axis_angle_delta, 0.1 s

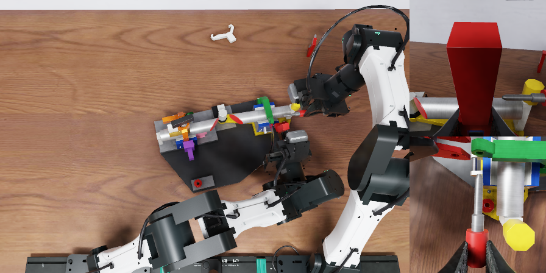R 375 -233 125, -14 39 -91, 98 16 -8, 15. L 322 -155 132, 98 17 -12, 17 -99 0, 19. Camera 41 24 908, 32 0 -95, 0 -100 0

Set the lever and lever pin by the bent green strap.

right position: 0.0 0.0 0.0; gripper: 0.0
left position: 0.1 0.1 -0.3; rotation: 0.73 0.67 -0.12 0.6; gripper: 0.0
